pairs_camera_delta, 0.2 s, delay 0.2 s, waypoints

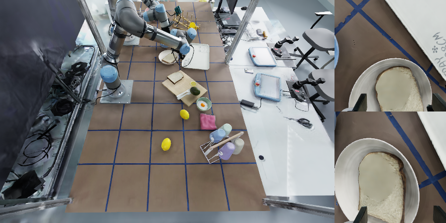R 77 -519 1364, -36 23 90, 74 66 13, 88. L 30 -635 1368, 28 59 75, 63 47 -61, 88. Camera 1010, 1 -49 -87

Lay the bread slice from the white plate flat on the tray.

R: position x=+0 y=+0 z=+0 rotation rx=+0.1 ry=+0.3 rz=+0.2 | L: position x=-62 y=+49 z=+31 rotation rx=-8.8 ry=-4.1 rz=-10.3
